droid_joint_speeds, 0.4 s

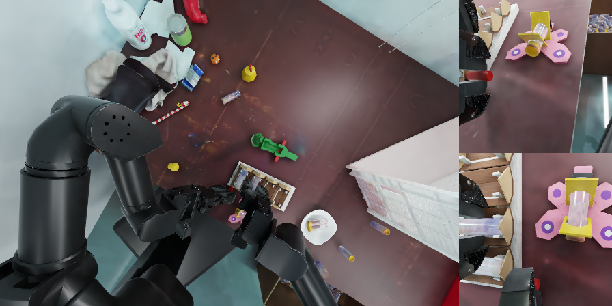R joints -76 -22 91 -101 38 -33 75, 373 41 41, 19 9 -98, -43 90 0, 22. L joints -104 38 -159 -157 -16 66 -4, 281 80 33, 45 -43 -78, -34 73 -60, 13. Camera 406 224 778, -4 -4 -100, 77 -63 0

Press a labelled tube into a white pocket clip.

[0.01, -0.01, 0.00, -0.02, 0.03, 0.02, 0.00, 0.55, 0.00, 0.00, 0.00, 0.00, 0.00, 0.00, 0.00, 1.00]
